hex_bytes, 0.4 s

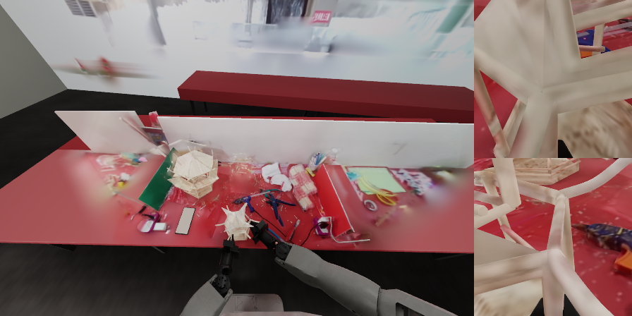R 67 829 301, -67 22 71, 73 0 69, 8. L -26 835 239, 16 24 96, 99 -1 -16, 8. Base. Camera 904, 0 73 68, 100 0 0

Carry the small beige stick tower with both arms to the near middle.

7788128187FB7F6807FFF7947FD825803809804FFF800800800
